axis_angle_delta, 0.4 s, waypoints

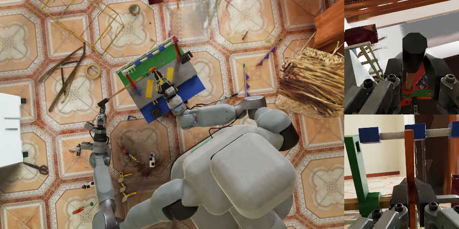R 499 8 439, 97 -2 24, -2 -100 -1, 8. L 507 309 415, 74 -64 20, -26 0 96, 22. Camera 223 91 1533, 4 -3 -100, -56 -83 0

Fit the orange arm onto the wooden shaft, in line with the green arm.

right position: 0.0 0.0 -0.1; rotation: -0.02 0.01 -1.00 0.3; gripper: 2.3
left position: 0.0 0.0 0.0; rotation: -0.33 0.11 -0.94 0.1; gripper: 0.0
